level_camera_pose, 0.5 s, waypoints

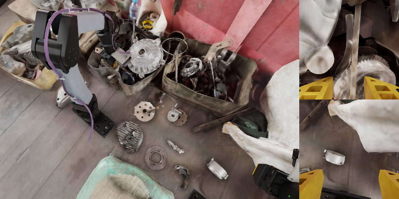R 339 504 -19, 20 90 39, 90 0 -44, 57. L -161 683 486, 14 99 -9, -62 2 -79, 31. Camera 772, 0 92 39, 100 0 0
R585626245520590539590500456057 L460671371514599491438502421031

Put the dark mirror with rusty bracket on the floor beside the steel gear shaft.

R585626245519590540590500456057 L459671370514598488438499422032
